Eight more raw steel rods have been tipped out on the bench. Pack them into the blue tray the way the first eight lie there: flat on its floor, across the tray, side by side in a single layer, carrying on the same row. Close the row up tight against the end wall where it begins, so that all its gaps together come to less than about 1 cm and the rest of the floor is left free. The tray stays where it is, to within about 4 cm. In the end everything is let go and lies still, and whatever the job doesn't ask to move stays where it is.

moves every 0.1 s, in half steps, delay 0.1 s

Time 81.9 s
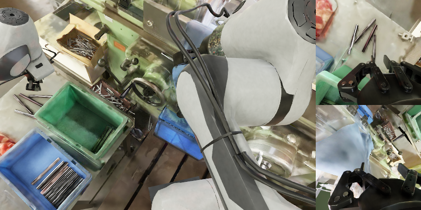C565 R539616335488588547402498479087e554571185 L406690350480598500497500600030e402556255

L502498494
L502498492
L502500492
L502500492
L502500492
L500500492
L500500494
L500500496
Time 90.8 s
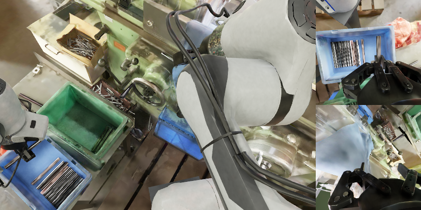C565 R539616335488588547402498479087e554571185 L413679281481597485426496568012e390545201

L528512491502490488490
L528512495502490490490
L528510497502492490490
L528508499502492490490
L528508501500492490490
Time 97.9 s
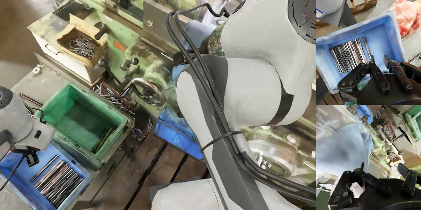C565 R539616335488588547402498479087e554571185 L416682286484598490451501587030e392545207

L469424573494542496500
L465442577494542498500
L463454585494542498500
L461464583492540500500
L458474590492538500500
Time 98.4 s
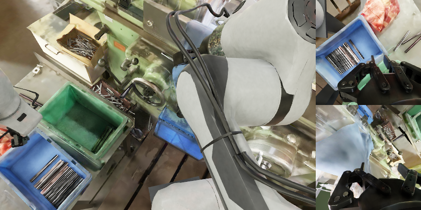C565 R539616335488588547402498479087e554571185 L412674298485599495473501596030e390545206

L456484596494540500500
L458488594494538502500
L458498598496540502500
L458504604498542500500
L460508601500540500500
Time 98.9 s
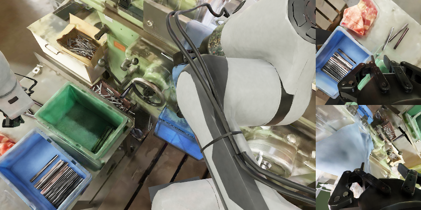C565 R539616335488588547402498479087e554571185 L407673312483599497495502600030e392545216

L456514602500540502500
L456520602500540502500
L458520598500538502500
L458528594500538504500
L461530587500536504500
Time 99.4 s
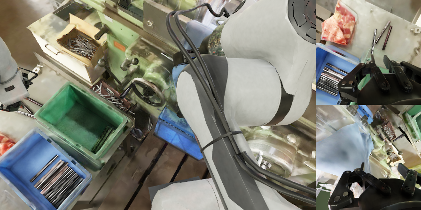C565 R539616335488588547402498479087e554571185 L402678329483598503520500598030e395546230

L463530577500534504500
L465526569500530504500
L468512553500520502500
L472510543500518502500
L475508535502516502500
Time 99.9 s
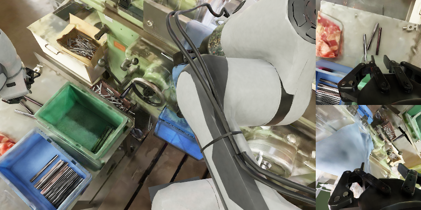C565 R539616335488588547402498479087e554571185 L400685337482598506534500594030e398549240

L475508531502516502500
L475508527500514502500
L473506525500514502500
L473504527500512502500
L475504527502512502500
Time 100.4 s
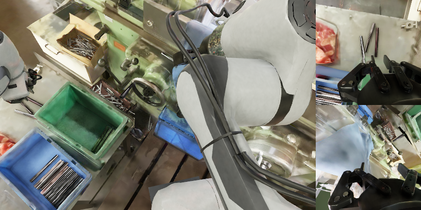C565 R539616335488588547402498479087e554571185 L399689339483598508540500592030e399550244

L475502527502512502500
L475496523500510502500
L475492521500506502500
L475486521
L477484521
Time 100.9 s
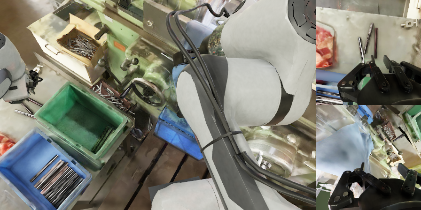C565 R539616335488588547402498479087e554571185 L399691340483598508543500590030e399551246

L477484519
L477484519
L479486515
L486492509
L492496502
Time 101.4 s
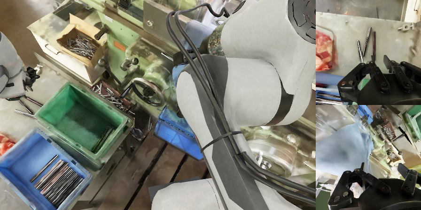C565 R539616335488588547402498479087e554571185 L397690342483598510544499590030e399551246

hold
L502500494
L502500494
L502500496
L502500496
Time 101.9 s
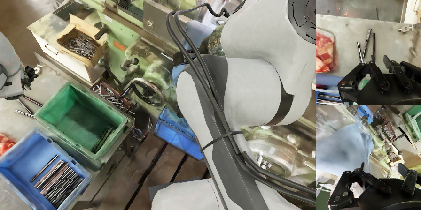C565 R539616335488588547402498479087e554571185 L396689342482598509544500590030e398551246

hold
L504500498
L504500500
hold
hold
hold
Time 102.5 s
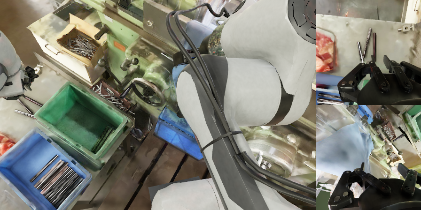C565 R539616335488588547402498479087e554571185 L396689342482598509545500589030e399551246

hold
L496530502
L490558504
L490558506
L487570514
L485570519
L483568519506498500500
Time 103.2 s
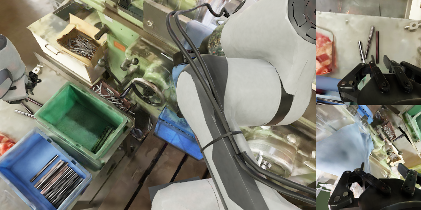C565 R539616335488588547402498479087e554571185 L395697341482598506545503589030e400554251

L483562519506498500500
L485544517506498500500
L487534518508498498500
L489528518508498498500
L489524516508498498500
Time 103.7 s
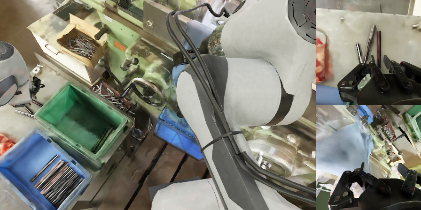C565 R539616335488588547402498479087e554571185 L394707342481598506545503589030e401558259

L489524516508498498500
L489524516508498498500
L489524514508498498500
L487524514506498498500
L490520512506498498500
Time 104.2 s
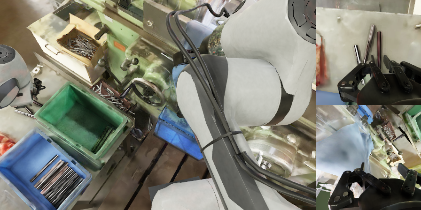C565 R539616335488588547402498479087e554571185 L393710343481598506546503589030e402560262

L492514512508498498500
L494508512508498498500
L496504512508498498500
L494502510508498498500
L494500510508498498500
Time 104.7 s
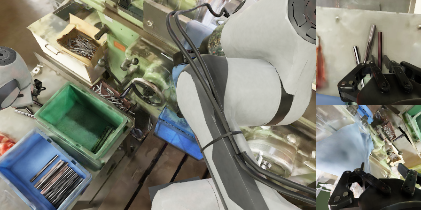C565 R539616335488588547402498479087e554571185 L393712343481598507546503589030e402562263

L494502506506498498500
L496502500
hold
L500500494
L502500494
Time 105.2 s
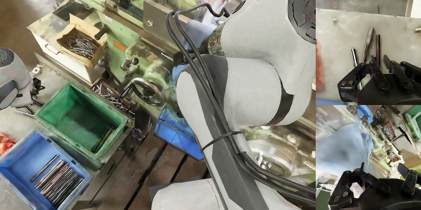C565 R539616335488588547402498479087e554571185 L392713345482598510545499589030e401562264

L502498494
L500498496
L500496498
L500496498
L500496498
L500496498
L500496498500500500470
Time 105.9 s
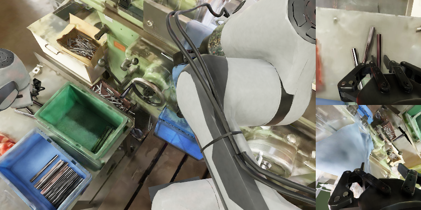C565 R539616335488588547402498479087e554571185 L392713344482598509545500589030e401562264

L500496500500500500470
L500496498500500500473
L500498498498500500483
L500496498498500500488
L500498498498500500488
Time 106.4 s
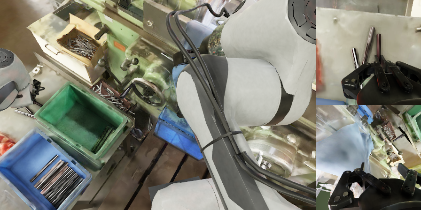C565 R539616335488588547402498479087e554571185 L392713344482598510545499589011e401562264

L500498498498500500488
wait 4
L502470496498496502490
L502444496500492500490
L506408494502476502490
L508382488504462502490
L515368475504452502490
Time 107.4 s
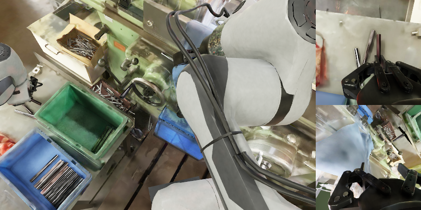C565 R539616335488588547402498479087e554571185 L391703344480598508537500593011e400557257

L521366463506448502490
L526372445506444502490
L529382433506444502490
L531398417506444500490
L536410405506444500490
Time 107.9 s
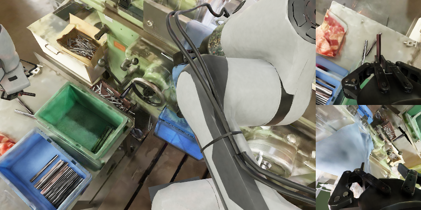C565 R539616335488588547402498479087e554571185 L394682337476597503509499600011e397549240

L538432401506448498490
L542448400506452498490
L540464411506458498490
L541478414504460496490
L546486412504458494490
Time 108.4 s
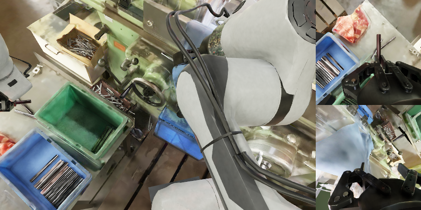C565 R539616335488588547402498479087e554571185 L399670320474597498480496598011e393545222

L545492418502462494490
L547498416502460494490
L549502414502460494490
L547504420502462492490
L547512418502460492490
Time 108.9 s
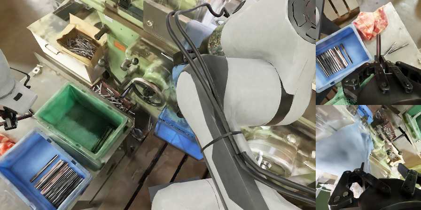C565 R539616335488588547402498479087e554571185 L404669305476597493458496590011e390545211

L547516416502458492490
L545518424502462492490
L545526428502462492490
L543530436502464492490
L542530446502468492490
